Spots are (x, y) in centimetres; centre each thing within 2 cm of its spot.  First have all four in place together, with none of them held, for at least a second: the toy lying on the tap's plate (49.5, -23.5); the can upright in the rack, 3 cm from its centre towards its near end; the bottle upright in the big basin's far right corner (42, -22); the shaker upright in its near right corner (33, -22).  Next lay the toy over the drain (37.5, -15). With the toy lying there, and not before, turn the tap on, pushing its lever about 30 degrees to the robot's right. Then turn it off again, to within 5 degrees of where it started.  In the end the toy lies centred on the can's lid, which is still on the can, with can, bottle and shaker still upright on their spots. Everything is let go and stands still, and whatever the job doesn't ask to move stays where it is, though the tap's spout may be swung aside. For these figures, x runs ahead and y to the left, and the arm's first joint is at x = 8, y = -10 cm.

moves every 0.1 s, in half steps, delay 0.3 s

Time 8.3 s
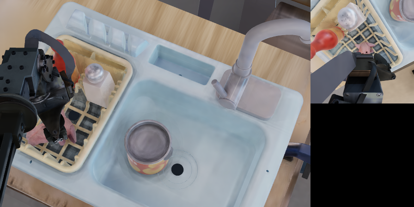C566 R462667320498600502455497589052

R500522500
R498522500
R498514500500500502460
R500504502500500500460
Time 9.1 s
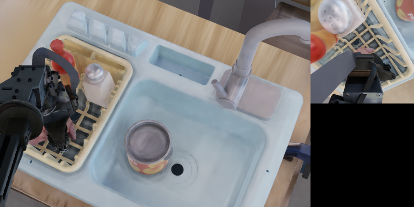C566 R462673320498600501455498589037

R499490506
R499478508504500500490
R500458504
R500438502
R499424506
R500420504506500501490
R500438504506500501490
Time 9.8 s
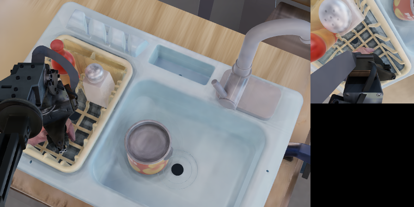C566 R462669319498600499455500589037

R500454504506500501490
R500472502
R498484502
R500488500
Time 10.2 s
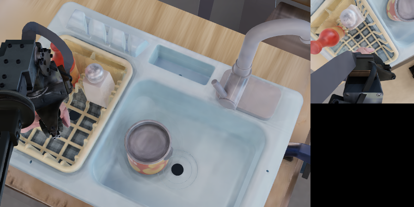C566 R462658320498600500455499589037

R500488500
R500488500
R500488500
R500492500
R500496500
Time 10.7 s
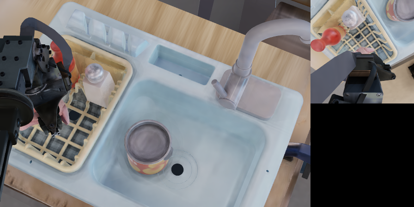C566 R462657320498600500455499589037

hold
hold
hold
R527500489498512500490
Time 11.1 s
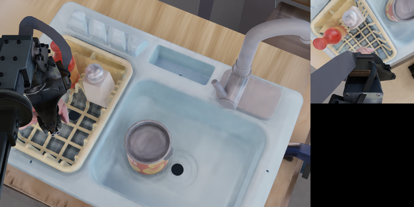C566 R462656320498600502455498589037

R557504478494524499490
R590500467494538499490
R615496460494548497490
R625494461494552497490
R626496465494552497490
R627494463496552498490
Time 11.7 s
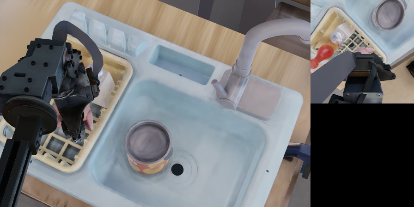C566 R477654316498600501475499597037

R627496461496550500490
R628500467494542499490
R629502475494532499490
R630506490496518500490
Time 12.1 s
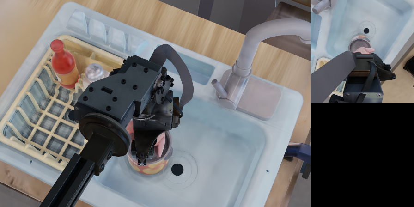C566 R502652308499600498509502600037

R629510499498508502490
R607514537498502502490
R585516571496498502490
R552522584496498502490
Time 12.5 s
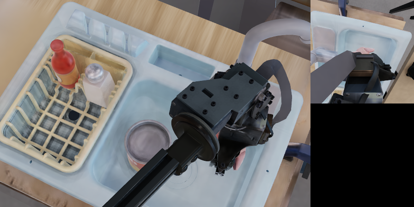C566 R527651307500600497524503597037

R525526585
R507534563498500502490
R502540542500500498490
R496536520
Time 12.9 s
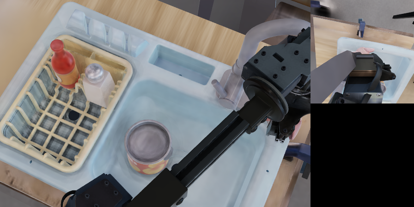C566 R540652321500600496524504597037

R495528506
R496516500
R496508500
R500504500
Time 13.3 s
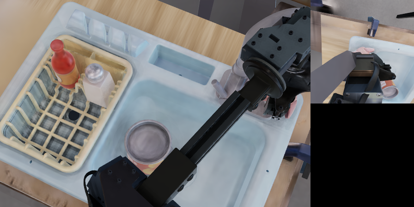C566 R540657326501600497524502597037

R500506500
R498504500
R500506500
R500504500
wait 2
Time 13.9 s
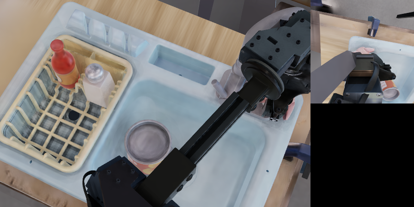C566 R540658326500600497524503597037

R498502502500500502516
R498500502500500500516
R500500500500500500513
hold
hold
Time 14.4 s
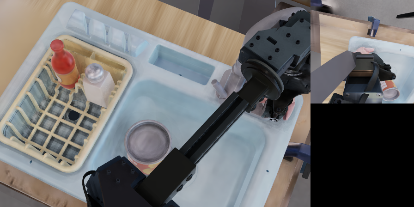C566 R540658326500600497524503597050

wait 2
R500494500
R500484500
R498466500
R498452498500500502500
R498450482500492502500
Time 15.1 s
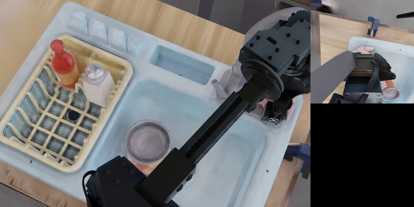C566 R540658326500600496524504597051

R498452466502482500500
R483472454504466500495
R471480449510454499495
R463490446508452501493
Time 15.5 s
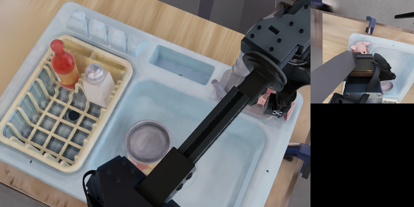C566 R538649324500600496517504598051

R461490448506454501500
R450494461506450501494
R443498470506450501500
R428502480504450500494
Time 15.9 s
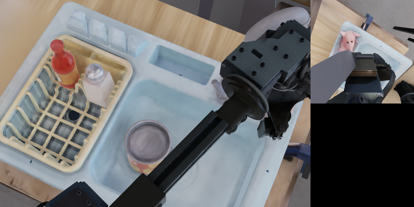C566 R532647314501600499481501598043

R413508487502450500495
R406512494502446500493
R408514498502446500495
R428524500502460500500
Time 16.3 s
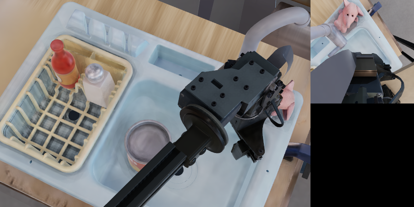C566 R519648309501600501448499585036

R444532500500474500500
R470536499498486502500
R488536499498494502500
R498522498
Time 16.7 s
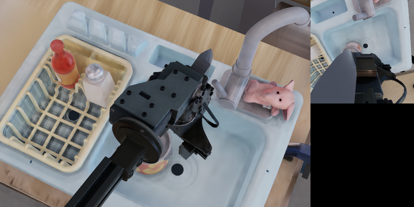C566 R504653309501600502426499567031

R498510498
R500504500
hold
R500504500
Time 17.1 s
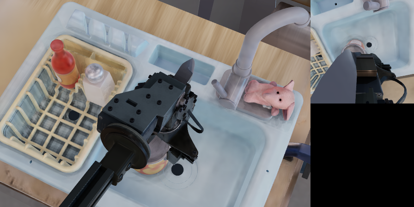C566 R502657309501600502424499565031

R500504500
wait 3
R498518498
R498534498
R498536496
R498528496
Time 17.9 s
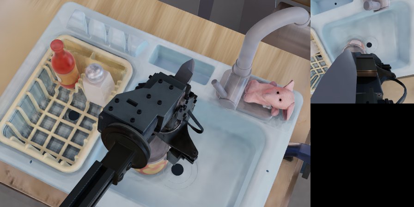C566 R502658309501600502424499565031

R498514498498500502469
R500506500498500502469
R498506496498500502484
R498506498498500502489
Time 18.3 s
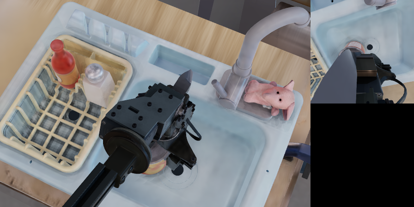C566 R502663309501600503424499565017

R498508498498500502489
R496508498498500502489
R500492500500502500490
R502478504502500498490
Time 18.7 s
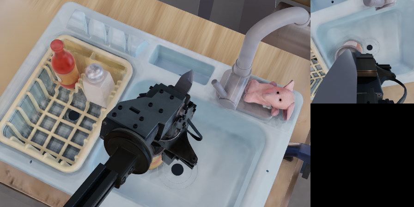C566 R502663309501600503423499564012

R502464504
R502452502
R504442504
R504436504506500497490
R504446504506500497490
R504458504506500497490
R502470502506500497490
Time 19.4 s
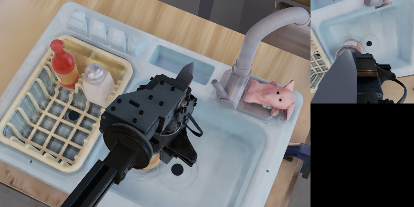C566 R502656308499600499423500564012

R502478504506502497490
R502480504504502496490
R502482502
R502484502
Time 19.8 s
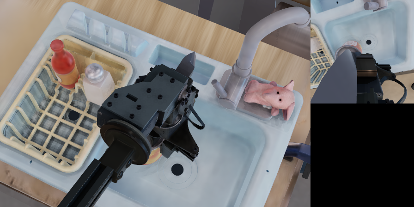C566 R502653308499600500423499564012

R504484502
R502488502
R500492500
R500496500
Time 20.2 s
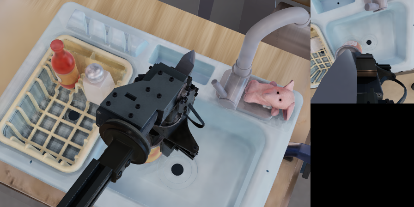C566 R502652308500600501423499564012

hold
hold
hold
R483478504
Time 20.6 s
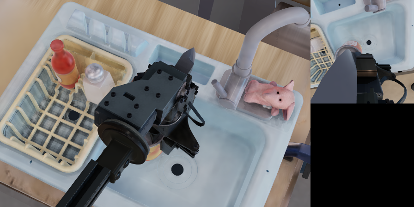C566 R502651308500600502423499564012

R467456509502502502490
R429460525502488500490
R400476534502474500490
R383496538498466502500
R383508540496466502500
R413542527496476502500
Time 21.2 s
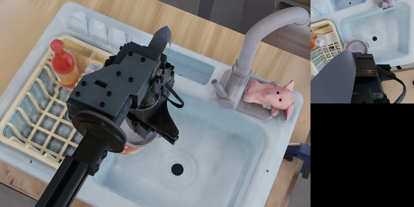C566 R490644312500600502419499558000

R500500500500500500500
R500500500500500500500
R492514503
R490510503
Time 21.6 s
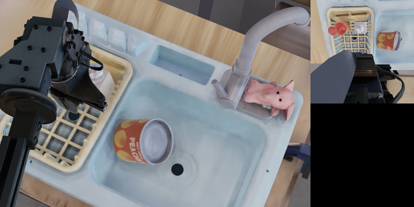C566 R474645317499600502411498545000

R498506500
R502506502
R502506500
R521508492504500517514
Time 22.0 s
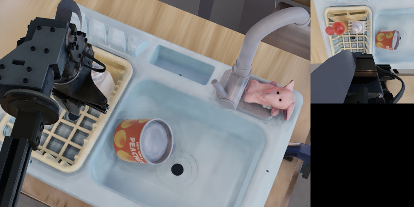C566 R474644318499600503411498545000

R544506483511502531508
R565510477510506541511
R567510479509508545506
R566508485510508543512
R565504491514506544509
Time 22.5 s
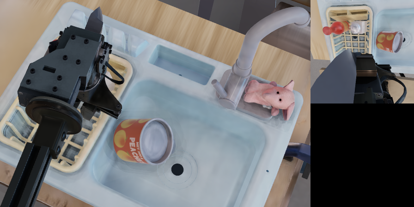C566 R479645316479597510412477542011

R561506490514506544511
R559510490512506539507
R557520490510504537500
R559528492508504535500
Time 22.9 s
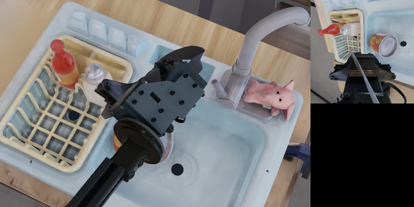C566 R490646314450585518425447540026

R537538496505504529500
R514544499504504523500
R491536505501500512500
R479528508
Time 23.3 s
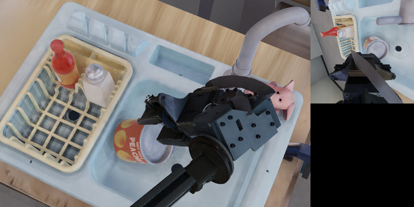C566 R500650313433570525440429537029

R483516506
R490506503
R496504500
R498504500
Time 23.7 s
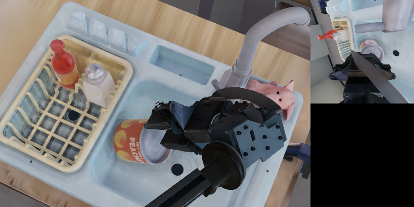C566 R499654314430567525443426536029

R498504500
hold
hold
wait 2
R490504503500498500500
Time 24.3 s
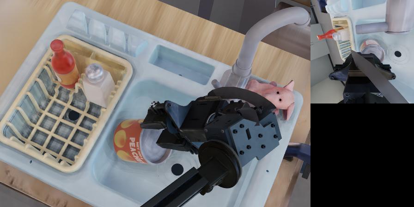C566 R498655314430566525443426536029

R479504506502498498500
R477506506
R481508504
R490502503
R496498500
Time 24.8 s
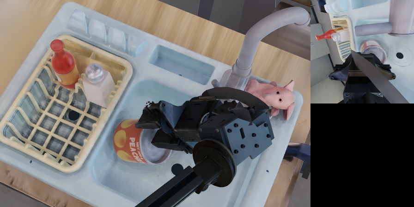C566 R495657315429566525443426535029

hold
hold
R498496500
hold
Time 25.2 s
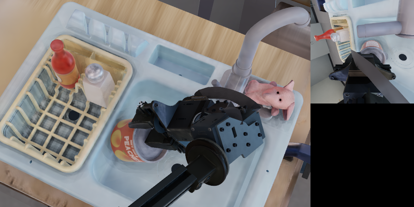C566 R494657315429566525443426535029

hold
hold
hold
hold
R496502500497498492500
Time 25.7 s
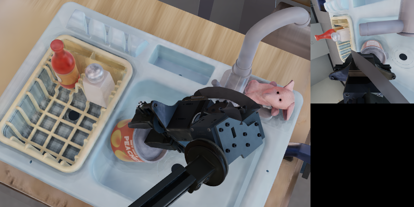C566 R494657315429566525443426535029

R492504499494496483500
R488502501494494483500
R488500501496494483500
R492500501497496490472
R494500501498498498472
R496502500498500500486
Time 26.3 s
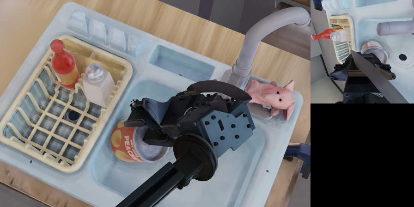C566 R493657316437575523433434533022

R498502498498500500494
R498502500498500502494
R498502500498500502494
hold
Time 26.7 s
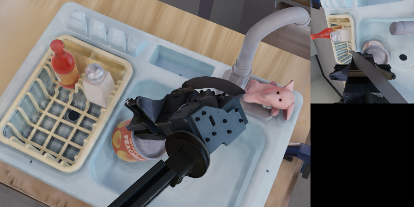C566 R492657316438575522432434533007

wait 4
R502494502
R504486504502500498494
R504474502498498484494
R502466498491498473494
R502462502494498465494
R504466504494500459494
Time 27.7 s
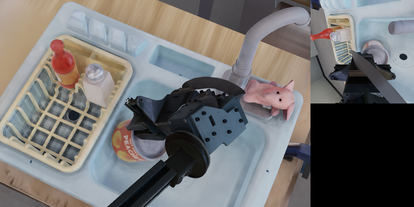C566 R492657315440577519431437537007

R502470504492500457494
R500470504492498457495
R498468504494498457495
R495468506494498457495
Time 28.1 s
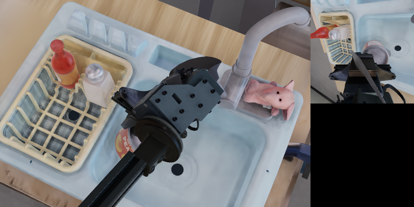C566 R492652314462592510418461541007

R495470506492498459495
R496472504492498463495
R498480504498498480495
R498488504503498494495
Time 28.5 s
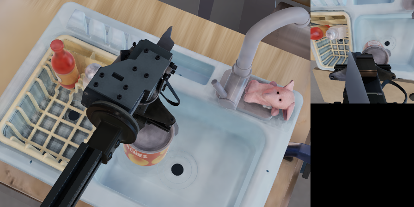C566 R491647314494600501410494543007

R504492502
R506492501
R506490501
R506490501
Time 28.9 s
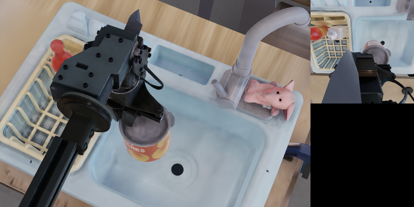C566 R490646315499600500409499542007

R506492501
R504496500
hold
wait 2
R475496505
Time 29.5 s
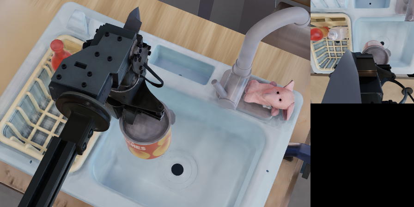C566 R490645315500600501410500543007

R449490511
R415496523
R390502533498496500495
R384508532498494500495
R390512531498494500495
R424546518496494500495
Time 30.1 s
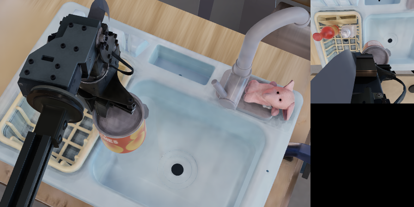C566 R476643319500600501411499545007

R451572509496494500495
R478574500
R492570495494498499495
R496550496
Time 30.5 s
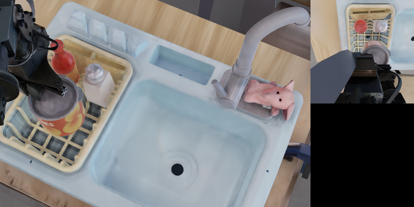C566 R459650323500600502410499543007

R498538496
R498532496
R498530496
R496522496
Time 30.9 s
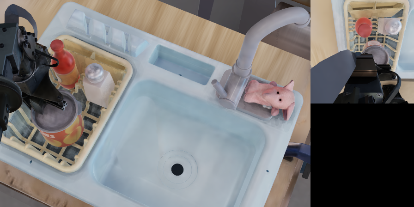C566 R459658323500600501409500542007

R498512498
R498512496
R498514496
R498514498
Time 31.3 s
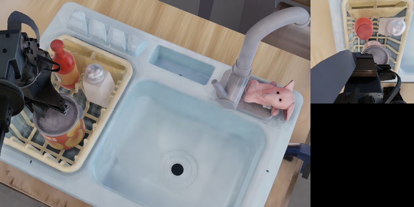C566 R459660323500600501410500543007

R498512496
R498510496
R498510498
R498508498
R498506498498500502517
R498508498498500502517
R498508498498498500511
R500504498
R502504498
hold
R500490502502500500500
